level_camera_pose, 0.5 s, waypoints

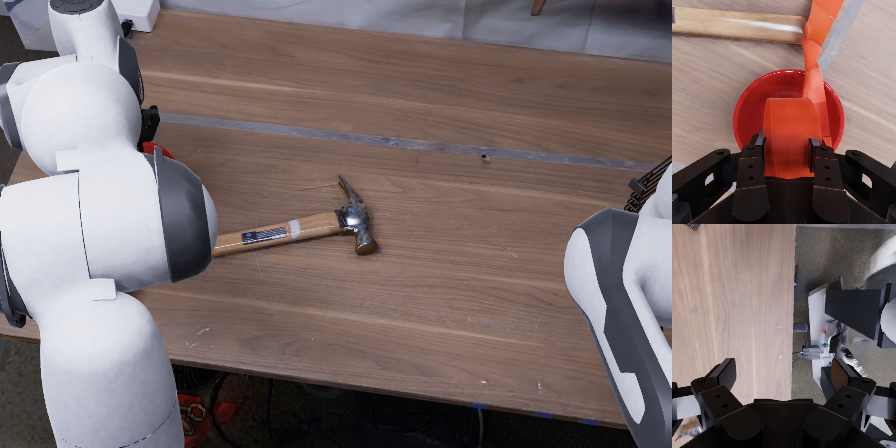R 345 926 424, -3 100 -1, -14 -1 -99, 85. L -336 1084 773, -4 100 0, -96 -4 -28, 31. Camera 1241, 0 86 51, 100 0 0
R586732356497600499486499401085 L416771443496600500404496472031

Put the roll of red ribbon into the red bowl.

L416772446501600500403501475000
